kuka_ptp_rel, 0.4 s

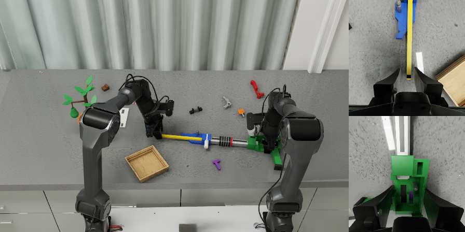R joints -4 90 -56 2 61 -83, 268 -299 19, 0 0 -100, 99 -17 0, 58. L joints -23 105 -80 -21 66 85, 319 94 32, -4 -29 -95, -99 14 0, 29. Camera -653 64 1065, 71 -2 -70, -2 -100 0

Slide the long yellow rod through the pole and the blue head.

R: GRIP(17.6)
L: PTP_REL {A1 -0.24, A2 -0.28, A3 0.58, A4 -0.10, A5 -0.30, A6 -0.13}
L: GRIP(29.8)
